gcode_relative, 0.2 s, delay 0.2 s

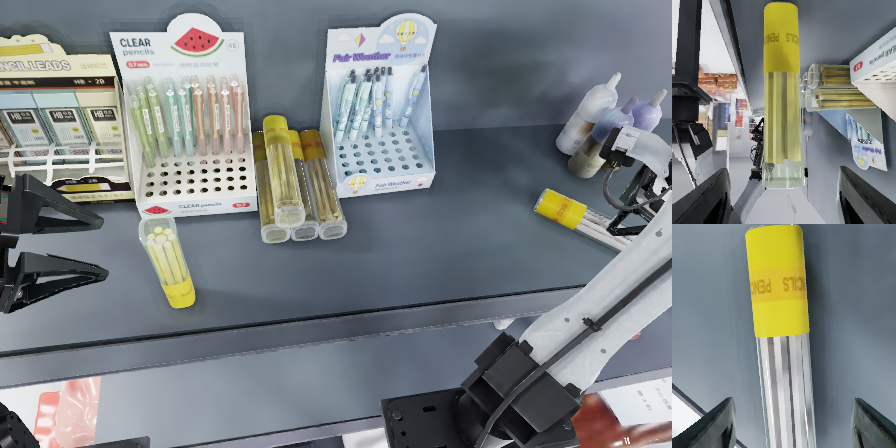R 227 -511 48, 20 19 -96, 72 -70 1, 64. L 188 155 140, 13 -82 -55, 99 16 0, 60. Camera -85 -10 546, 55 -16 -82, -17 -98 8

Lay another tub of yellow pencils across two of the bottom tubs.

T1 G91 G1 X-0.5 Y0.1 Z-0.5 A0.1 B0.0 C-0.1 S63.6
T2 G91 G1 X0.0 Y0.0 Z0.0 A0.0 B0.0 C0.0 S60.0
